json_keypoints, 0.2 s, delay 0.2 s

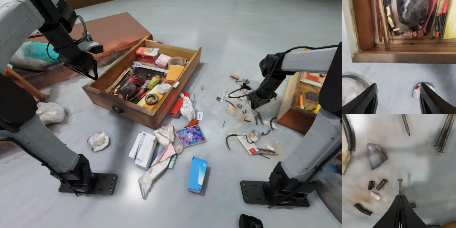R 357 -352 35, 5 -1 -100, 48 -88 3, 3. L 341 348 228, 20 1 -98, -39 -91 -9, 52. Camera -86 -7 557, 60 7 -80, 6 -100 -4
{"right": {"points": [350.3, -351.3, 155.3, 351.3, -342.3, 35.0, 362.2, -362.4, 35.8]}, "left": {"points": [317.2, 345.9, 346.1, 326.6, 314.8, 225.1, 354.8, 380.4, 231.7]}}

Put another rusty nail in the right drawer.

{"right": {"points": [347.7, -351.0, 171.1, 355.6, -343.8, 51.2, 365.1, -361.3, 52.4]}, "left": {"points": [317.2, 345.7, 346.0, 326.6, 314.7, 225.0, 354.7, 380.4, 231.6]}}
